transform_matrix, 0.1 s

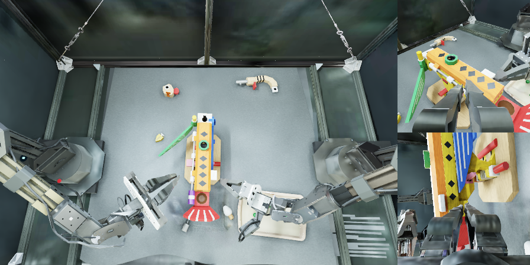R -63 -42 120, 37 85 -37, -11 -36 -93, 0. L -65 95 210, 60 -71 -37, -76 -65 2, 0. Camera -146 29 828, 32 1 -95, 1 -100 0
right matrix: 0.921 -0.113 0.373 -0.063 -0.387 -0.359 0.849 -0.042 0.038 -0.927 -0.374 0.120; gripper: 0.000
left matrix: 0.252 -0.762 0.597 -0.065 -0.272 -0.647 -0.712 0.095 0.929 0.017 -0.370 0.210; gripper: 0.000

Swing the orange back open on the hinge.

right matrix: 0.918 -0.120 0.378 -0.054 -0.396 -0.350 0.849 -0.025 0.030 -0.929 -0.369 0.117
left matrix: 0.252 -0.763 0.596 -0.056 -0.273 -0.647 -0.712 0.084 0.928 0.017 -0.371 0.203
